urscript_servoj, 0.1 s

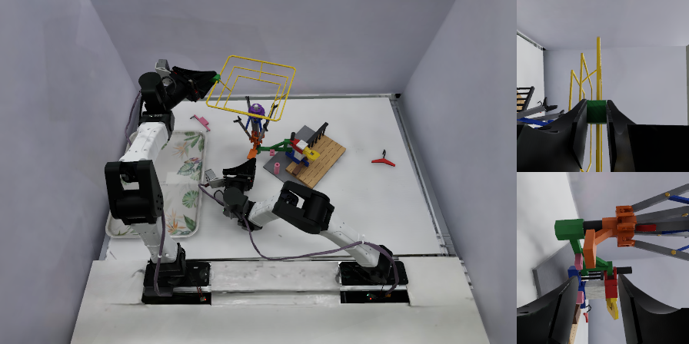R joints 66 146 83 68 74 -92, 356 76 95, 99 -13 1, -1 -3 100, 43. L joints 2 102 80 24 41 -90, 513 192 351, 78 -63 2, -2 1 100, 18. Camera -173 54 959, 50 0 -87, -1 -100 0
servoj([1.1538, 2.5426, 1.4478, 1.1832, 1.2870, -1.6126]) # right
rq_move(123) # right
servoj([0.0429, 1.7813, 1.3923, 0.4270, 0.7240, -1.5703]) # left
rq_move(200) # left

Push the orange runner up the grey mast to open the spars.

servoj([1.1443, 2.5883, 1.5292, 1.1325, 1.3039, -1.6325]) # right
rq_move(120) # right
servoj([0.0436, 1.8210, 1.4035, 0.4519, 0.8408, -1.5847]) # left
rq_move(255) # left
